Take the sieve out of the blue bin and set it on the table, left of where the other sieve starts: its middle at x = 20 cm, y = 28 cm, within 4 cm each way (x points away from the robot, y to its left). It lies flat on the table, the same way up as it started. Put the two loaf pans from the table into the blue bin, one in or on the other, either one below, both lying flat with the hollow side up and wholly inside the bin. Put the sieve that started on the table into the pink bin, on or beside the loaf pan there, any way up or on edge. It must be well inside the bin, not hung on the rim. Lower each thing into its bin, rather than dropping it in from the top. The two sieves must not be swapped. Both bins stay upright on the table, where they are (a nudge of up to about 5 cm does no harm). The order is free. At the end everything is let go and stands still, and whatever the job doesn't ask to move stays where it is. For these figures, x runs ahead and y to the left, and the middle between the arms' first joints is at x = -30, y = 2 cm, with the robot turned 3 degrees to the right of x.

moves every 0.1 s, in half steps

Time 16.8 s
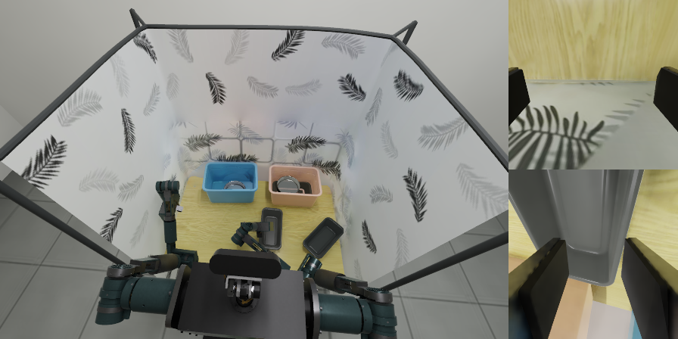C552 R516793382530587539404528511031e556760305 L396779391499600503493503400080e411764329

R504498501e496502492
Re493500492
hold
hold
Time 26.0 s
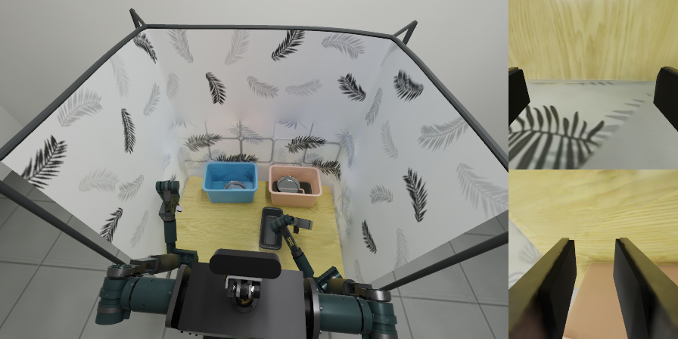C552 R570787384539586533411526537022e576770298 L396779391499600503493503400080e411764329

R633494489503520492500e530516475
R625496486503518492500
R619494487502516491500
R591494490502512494500
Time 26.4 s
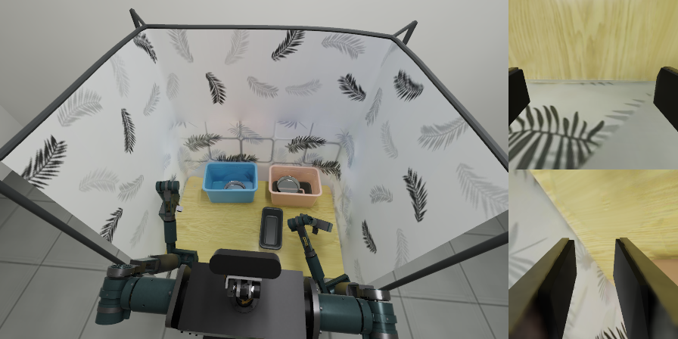C552 R596785381548583530418530549022e583773294 L396779391499600503493503400080e411764329

R556496496501508496500e493504487
R527500498e479502488
R502504497
hold
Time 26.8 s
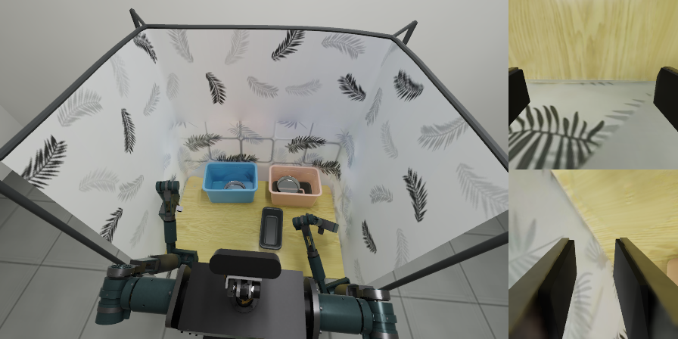C552 R602785381550582528420531551022e583773293 L396779391499600503493503400080e412763330

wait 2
L520482520503482500500
L538462540507466498500
L562442564509452495491
L575430576511438493491e541444558
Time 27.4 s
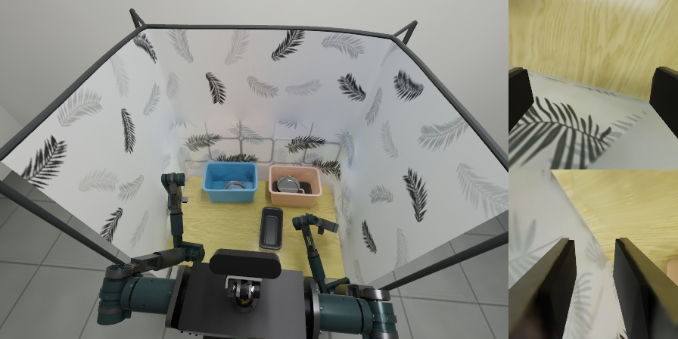C552 R602785381550582528420531551022e583773293 L405770401500600507525507403074e421756336

L586438585512434491490e537444550
L585454589512434494492
L593470593512434491490
L595482592511436489492e506460535
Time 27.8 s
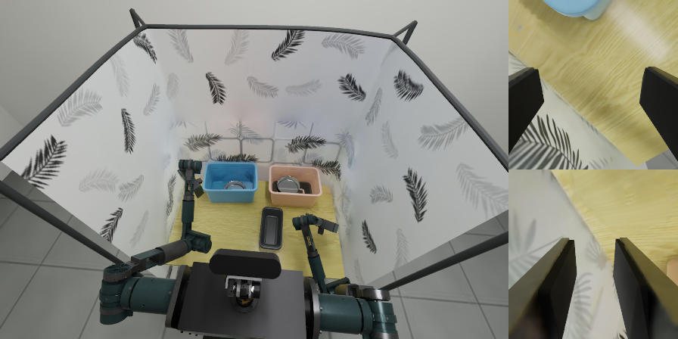C552 R602785381550582528420531551022e583773293 L424762421500599516570511430061e429745345

L590492593510438487491e495462536
L587496593510438487492
L590500593511438486491
L591506591509438485493e498444539
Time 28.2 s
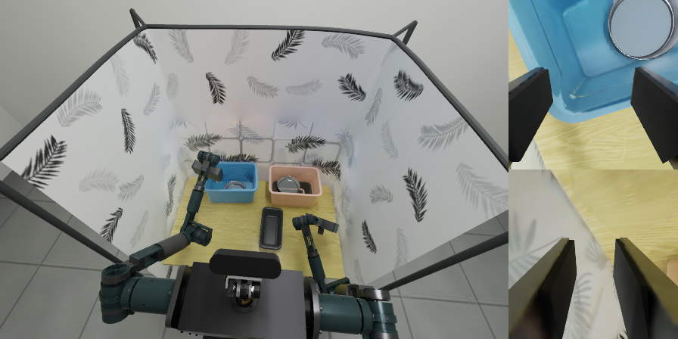C552 R602785381550582528420531551022e583773293 L444763441502597524596505473049e429736351

L572546574507448488493e495464526
L555578563507458491494
L529606531502480494500
L509620505
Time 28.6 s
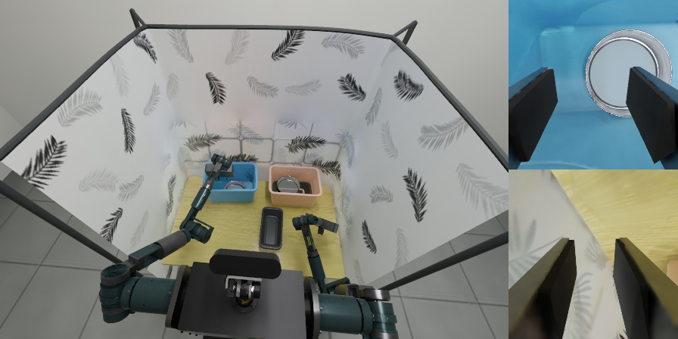C552 R602785381550582528420531551022e583773293 L455779452502596529600499496044e429733354

L500592497e464532497
L498560496e458520505
L493526499
L496508499
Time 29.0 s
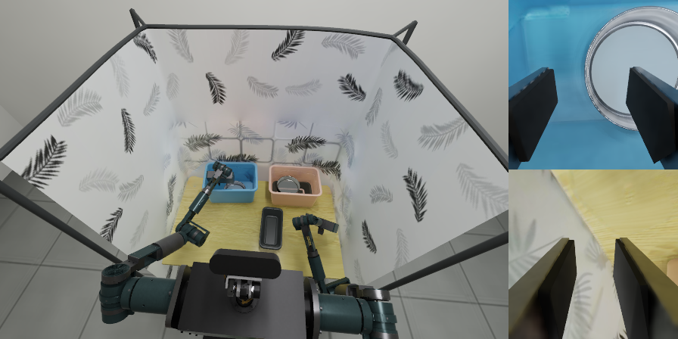C552 R602785381550582528420531551022e583773293 L454791452502596528600499496044e423738353

hold
hold
L499522502
L498544503500498500500
L493566502
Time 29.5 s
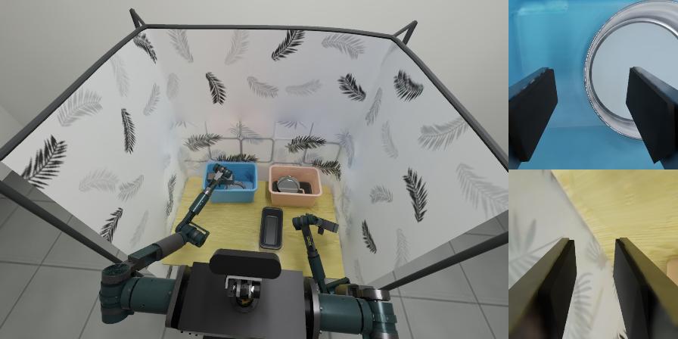C552 R602785381550582528420531551022e583773293 L454797452502596528600499497044e422738353

L492582504e470504509
L493576502497498500495e469498514
L488562506498498503495
L495542506499500502494
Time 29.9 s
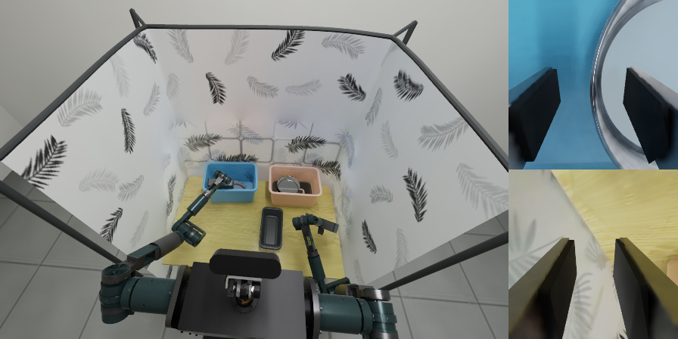C552 R602785381550582528420531551022e583773293 L452812453501596527600500498039e419738355

L500528503500500500495
L502514501500500500463e489498504
L500504500500500500464e489500504
L496498502502500501486
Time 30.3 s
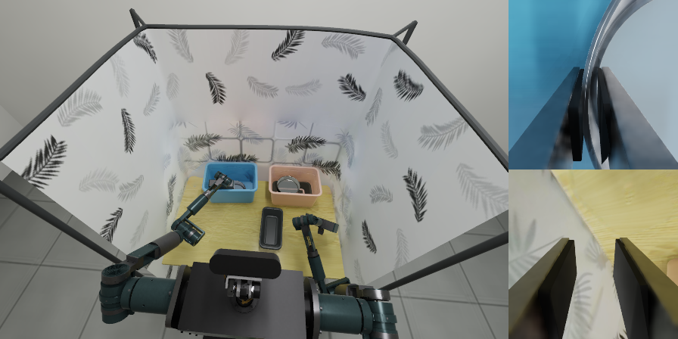C552 R602785381550582528420531551022e583773293 L453814454501596527600499498006e418737356

L498500499500500500495
L500502500500500500495
L500500500500500500495
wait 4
L500468503
L501438506
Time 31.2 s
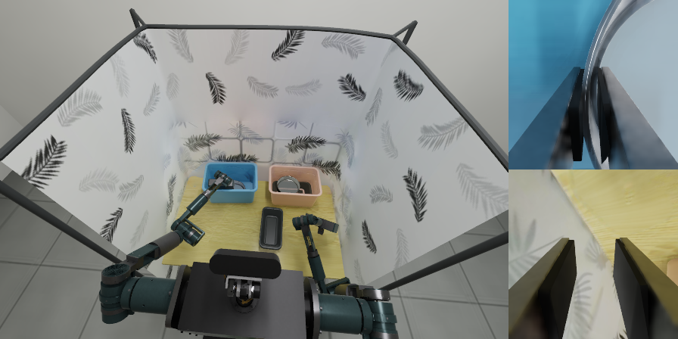C552 R602785381550582528420531551022e583773293 L453810453501596527600500498006e418737356

L501404511
L502376514
L502368517e484454530
L502368517e483444535
